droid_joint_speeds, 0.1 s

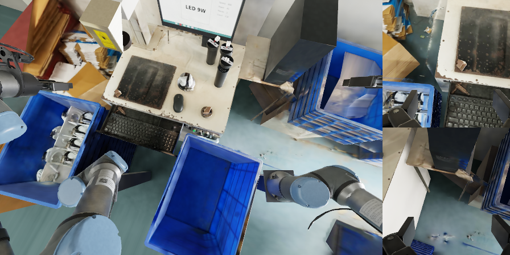R joints -73 -53 -113 -77 82 15, 366 -543 421, 48 -1 -88, -2 -100 1, 87. L joints -50 -57 -124 -67 67 43, 416 519 325, 50 -8 -86, -14 -99 1, 88. Camera 102 0 868, 24 0 -97, 0 -100 0

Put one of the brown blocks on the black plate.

[0.00, 0.00, 0.00, 0.00, 0.00, 0.00, 0.00, -0.05, -0.07, -0.09, 0.16, 0.00, 0.00, 0.00]
